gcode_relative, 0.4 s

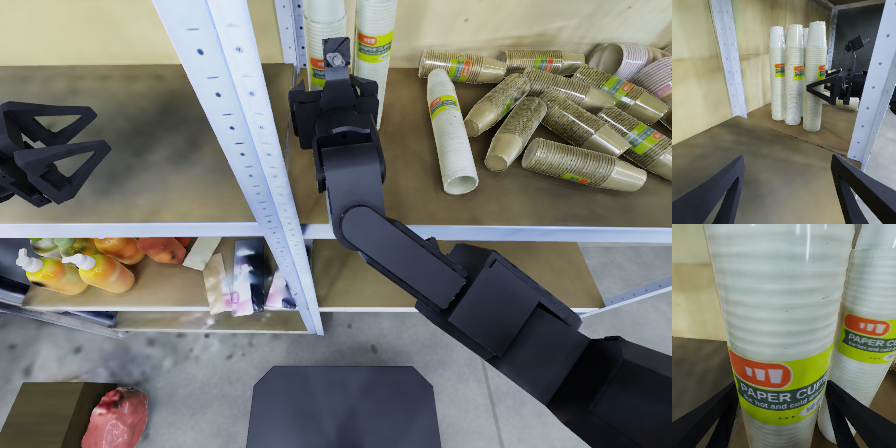R 601 36 133, 99 16 -7, 16 -99 1, 66. L 497 326 144, 57 -82 1, -82 -57 0, 68. Base. Camera 217 23 406, 49 0 -87, 0 -100 0

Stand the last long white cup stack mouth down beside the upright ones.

T1 G91 G1 X-3.7 Y-1.5 Z4.0 A-0.3 B-0.6 C-0.5 S68.5
T2 G91 G1 X0.0 Y0.0 Z0.0 A0.0 B0.0 C0.0 S68.2
